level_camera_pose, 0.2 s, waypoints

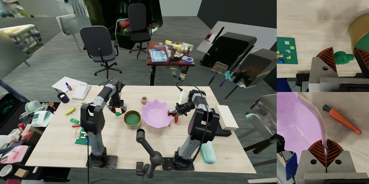R 222 741 413, -67 74 1, 74 67 -5, 5. L -161 738 438, 2 99 -17, 100 -3 -7, 48. Camera 877, -1 75 66, 100 1 0
R555685353433574501574567495005 L460684360502599483600497493048

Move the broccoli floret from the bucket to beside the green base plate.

R547678355433574503574567502000 L452684365504599485600496500043
